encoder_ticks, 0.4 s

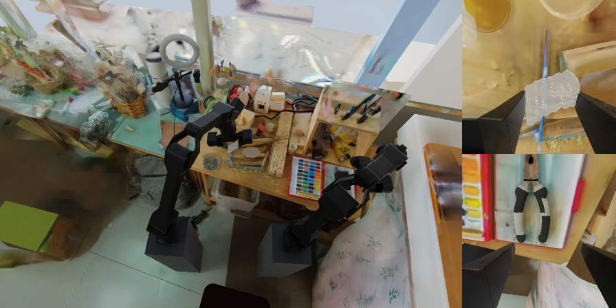R joints -50 96 71 -66 0 -49, 187 -455 172, 0 1 -100, -3 -100 -1, 69. L joints -27 127 100 -59 9 -29, 381 8 113, 0 -18 -98, 3 -98 17, 44. Camera -196 -16 1039, 50 3 -86, 6 -100 0
1479,3137,2859,1299,2045,1494,69,1741,3491,3184,1380,2151,1718,44

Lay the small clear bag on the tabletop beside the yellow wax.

1479,3137,2859,1299,2045,1494,69,1721,3468,3192,1348,2125,1738,0
